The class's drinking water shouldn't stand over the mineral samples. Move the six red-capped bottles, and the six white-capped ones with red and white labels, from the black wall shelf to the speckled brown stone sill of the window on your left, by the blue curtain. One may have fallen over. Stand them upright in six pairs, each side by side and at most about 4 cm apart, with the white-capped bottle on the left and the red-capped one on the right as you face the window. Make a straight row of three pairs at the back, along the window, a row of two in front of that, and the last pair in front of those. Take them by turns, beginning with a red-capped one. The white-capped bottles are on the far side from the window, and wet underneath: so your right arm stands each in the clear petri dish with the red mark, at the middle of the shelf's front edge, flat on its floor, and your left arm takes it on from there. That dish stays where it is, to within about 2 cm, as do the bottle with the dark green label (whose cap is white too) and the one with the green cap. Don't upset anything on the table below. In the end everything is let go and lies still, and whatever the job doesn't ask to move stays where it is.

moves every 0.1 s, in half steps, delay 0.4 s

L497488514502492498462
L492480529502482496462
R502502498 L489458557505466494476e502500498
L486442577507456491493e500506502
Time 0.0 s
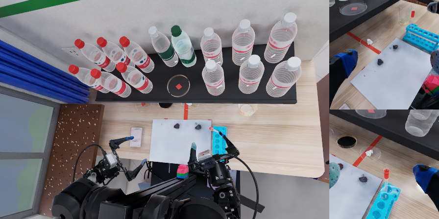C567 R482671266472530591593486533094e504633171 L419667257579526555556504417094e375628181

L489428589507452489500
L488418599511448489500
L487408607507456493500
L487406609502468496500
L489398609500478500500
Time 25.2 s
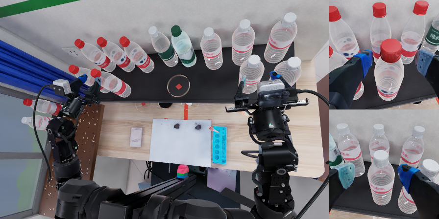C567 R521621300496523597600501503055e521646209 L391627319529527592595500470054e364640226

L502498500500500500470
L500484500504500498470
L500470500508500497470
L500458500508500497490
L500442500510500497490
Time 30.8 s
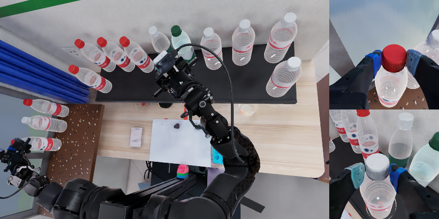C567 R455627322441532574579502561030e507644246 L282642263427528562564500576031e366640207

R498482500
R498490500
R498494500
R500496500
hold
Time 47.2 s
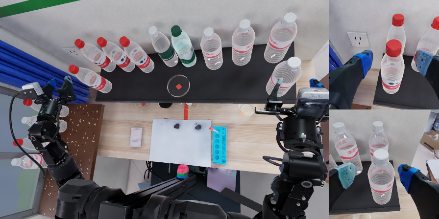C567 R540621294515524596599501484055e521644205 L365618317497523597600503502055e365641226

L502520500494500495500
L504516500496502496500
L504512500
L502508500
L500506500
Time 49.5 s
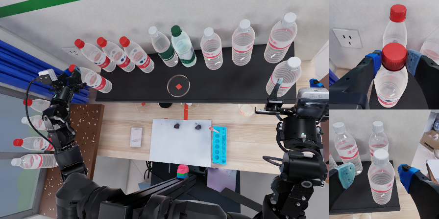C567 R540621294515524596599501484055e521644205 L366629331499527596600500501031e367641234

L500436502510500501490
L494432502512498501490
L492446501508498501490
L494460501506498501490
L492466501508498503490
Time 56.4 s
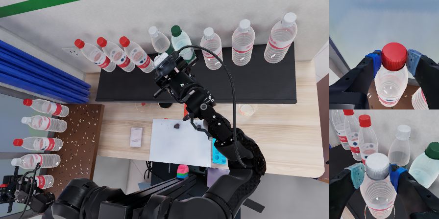C567 R455625321440524576579501562030e510643244 L277643217403526497497501600033e374640194

R516506481489500493500 L551480508501502488500
R528494478489502493500 L564486541501514490500
R538488479489506493500 L572498564501524490500
R560502499489516493500 L582506588501534488500
R576518516489522493500 L585506599501538486500
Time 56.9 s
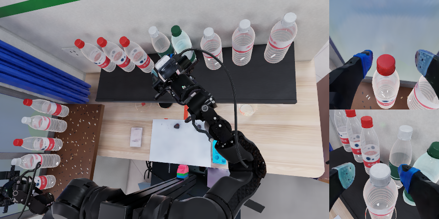C567 R455624320438520576578501563055e511644242 L282635220402521499499501600055e375640192

R603536532488532495500 L585508607499542486500
R622544540486540495500 L585508607499544488500e505520518
R622550540484540495500 L585510609499542488500e497524530
R609548535484536497500 L585508609501536488500
R582548525484526497500 L585508609499530488500
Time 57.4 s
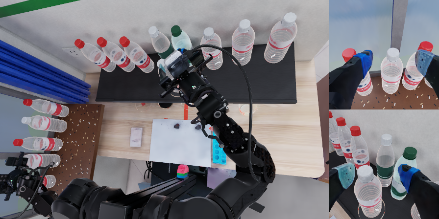C567 R467615319447517583584499554055e515641241 L300626239405520524525501597055e378639189

R560548517484518497500 L587508609499526488500
R533546507484510497500 L591510607497528488500e467510567
R516542501486504497500 L595512604495530490500e472514575
R508540499486502495500 L601512600497534490500
R508542497484502495500 L604512596495538490500
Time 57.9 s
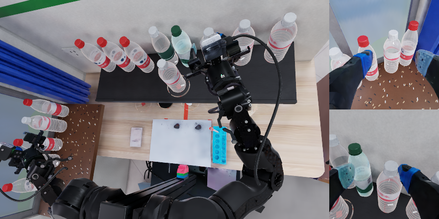C567 R491616328472517594596501529055e519640238 L321623266418521552554501584055e374641195

R506542498484500495500 L610514587493542491500
R506542498486500497500 L613512581495546490500e495508565
R504530500490500499500 L620516570493550491500e509518557
R500520498492500499500 L628516562491554491500
R500510498 L628518547491556491500
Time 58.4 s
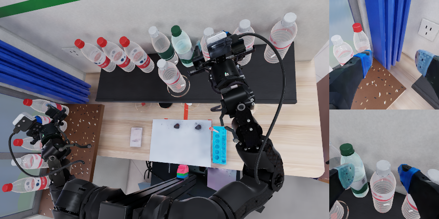C567 R494617329475518595597501526055e519640238 L346621291436521574576502565055e365640210

R498504500 L626518538491558493500e525526538
L621518526492558495500e529528532
L618518518491558491500
L615518510491556493500
L615518508490556495500
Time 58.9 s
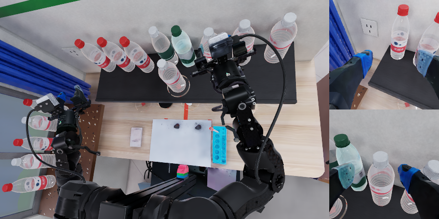C567 R495621329475523594597501525055e519640238 L376620307476522595597503524055e365642222

L619520504490558497500
L617516502490558499500
L624516500490558499500
L629514501492556499500
L625514502490548499500
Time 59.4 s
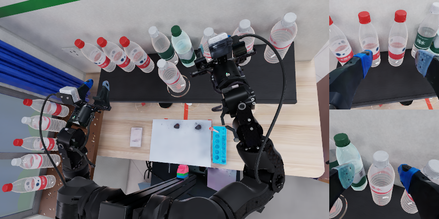C567 R495621329475524594597501525055e519640238 L406621310526523594596503472055e369644230

L615514504490540499500
L589512503492528501500
L562514503490518503500
L530512503492508503500
L512512501492504503500
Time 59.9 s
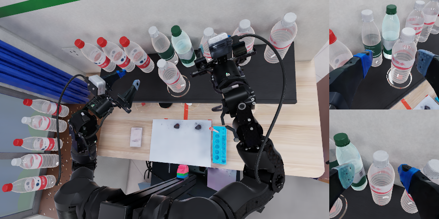C567 R495621329475524594597501525055e519640238 L436621311565523572574503432055e375644243

L506514499492502503500
L506514498492502503500
L506514498492502503500
L506514498492502503500
L504510500494502501500
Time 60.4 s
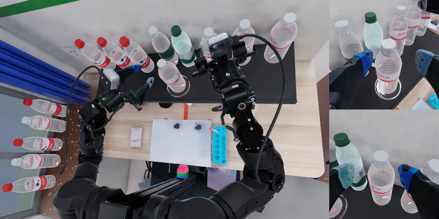C567 R495621329475524594597501525055e519640238 L446621311572523565567502426055e381644249

L502506500
hold
hold
hold
hold
L511510511
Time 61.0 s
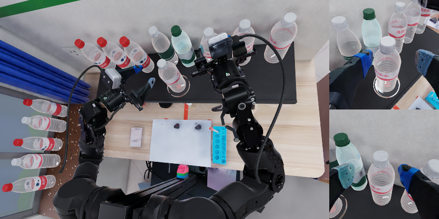C567 R495621329475524594597501525055e519640238 L447622311572525564566501425055e381645250

L520520522
L533534537
L540538549
L538532541498500502493
L531520532500500502493
L515506517502500500460
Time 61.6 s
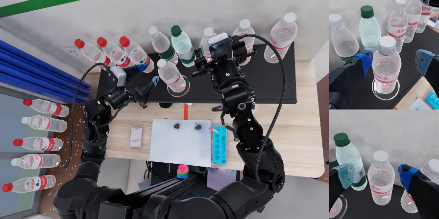C567 R495621329475524594597501525055e519640238 L450625314573526564566500425055e384645251

L504502506500500500460
L498498502500500500464
L500498500500500500470
L500484500504500498470
L500468500507500493470
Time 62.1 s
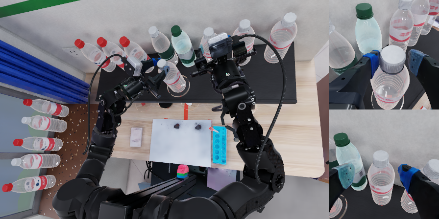C567 R495621329475524594597501525055e519640238 L457631322573526564566500425033e390645254

L500458500505500494490
L500442500507500493490
L500438502507500493490
L502436502509500491490
L502454502506500496490
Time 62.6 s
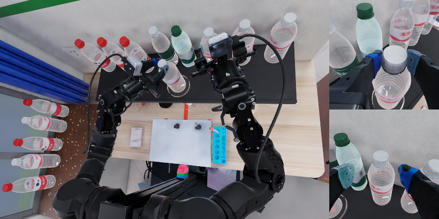C567 R495621329475524594597501525055e519640238 L457631322572528563566500425030e390645255

L500466500504500498490
L500470502506498496490
L502470502507500493490
L502470502507500493490
L502470502507500493490
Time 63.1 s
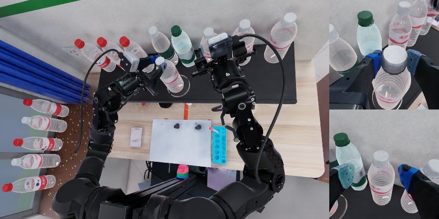C567 R495621329475524594597501525055e519640238 L457626322572531562566500424030e391643258

L502472502507500493490
L502476502508500495490
L500484500
L500490500
L498496500
